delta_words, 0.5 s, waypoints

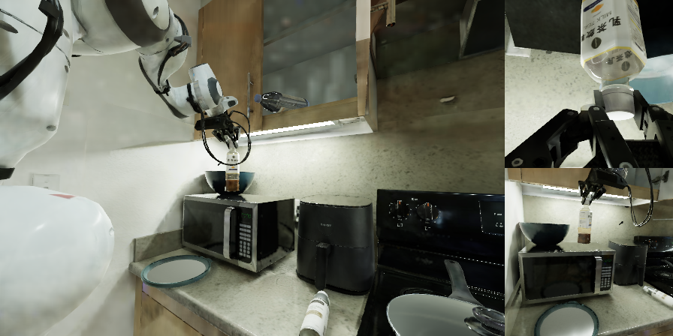R -91 -144 906, 31 70 64, -90 0 44, 31. Camera 377, 0 -5 100, 100 -2 0

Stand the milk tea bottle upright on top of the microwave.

R left 10 down 16 away 54 tipnear 1 close 31
